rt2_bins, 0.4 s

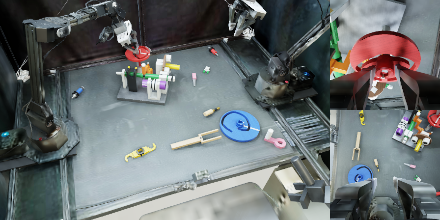R 16 -237 350, -1 38 -93, 100 1 0, 29. L 285 60 148, -11 -34 -94, 97 -24 -2, 28. Camera -712 228 864, 64 -19 -74, -29 -96 0

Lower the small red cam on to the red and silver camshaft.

0 128 128 128 128 128 128 135 128 128 122 128 128 128 160
